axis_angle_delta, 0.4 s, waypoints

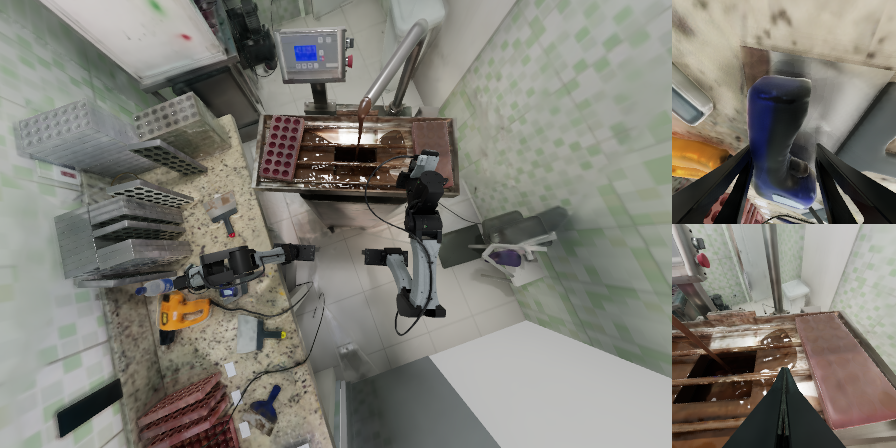R 331 -226 352, 91 -4 -41, -4 -100 -1, 0. L -147 548 39, -25 14 -96, 36 -91 -23, 63. Camera 42 -7 957, 12 4 -99, 6 -100 -3

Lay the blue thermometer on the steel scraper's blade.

right position: 0.0 -0.1 -0.7; rotation: -0.33 0.95 -0.01 1.7
left position: -0.1 0.0 -0.6; rotation: -0.53 -0.32 -0.78 0.8; gripper: 2.2
